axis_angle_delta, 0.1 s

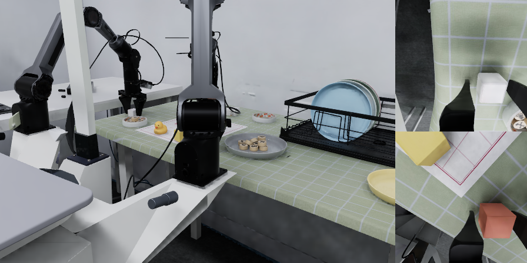R 246 -151 21, 0 0 -100, 52 -85 0, 58. L 416 311 20, 0 0 -100, -8 -100 0, 59. Camera -567 -676 372, 79 54 -30, 57 -82 0

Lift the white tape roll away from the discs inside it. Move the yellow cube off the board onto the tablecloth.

right position: 0.4 0.2 3.1; rotation: 0.57 -0.82 0.05 0.5; gripper: 5.8
left position: 0.3 -0.1 3.1; rotation: 0.58 -0.81 -0.02 0.5; gripper: 6.0
